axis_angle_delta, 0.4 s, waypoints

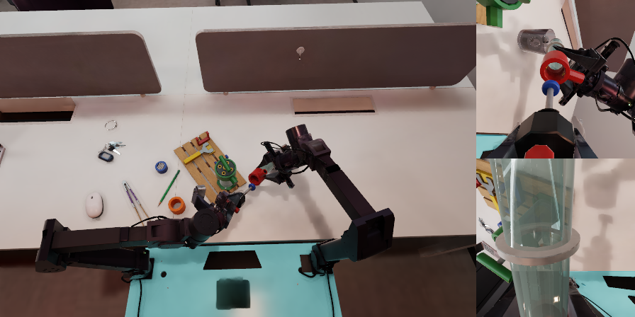R 273 -109 165, 7 67 -74, -70 -49 -51, 35. L 149 -23 235, 66 -62 -43, 32 -29 90, 42. Camera -112 -27 968, 48 0 -88, -3 -100 -1

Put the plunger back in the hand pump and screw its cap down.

right position: 0.0 -0.1 0.0; rotation: 0.12 0.30 -0.95 0.5; gripper: 0.0
left position: 1.1 -0.2 0.0; rotation: -0.28 0.24 0.93 2.9; gripper: 0.0
